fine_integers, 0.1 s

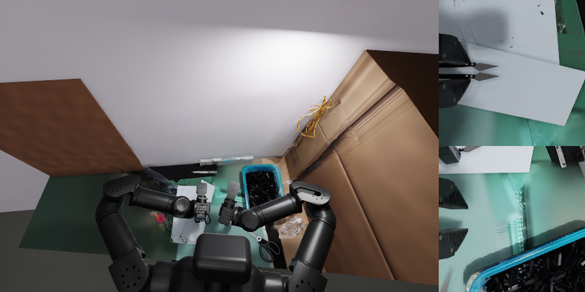R 281 -40 108, 18 -2 -98, -22 -98 -1, 29. L 281 113 26, 2 17 -99, 1 -99 -17, 22. Camera 71 12 1225, 46 2 -89, 7 -100 2
28062,-3980,10794,31055,-3430,2787,2879,28122,11333,2587,-29751,-166,-361,2229

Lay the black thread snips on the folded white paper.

28056,-3981,10792,31054,-3426,2790,3016,27976,11327,2558,-29752,-137,-345,4024
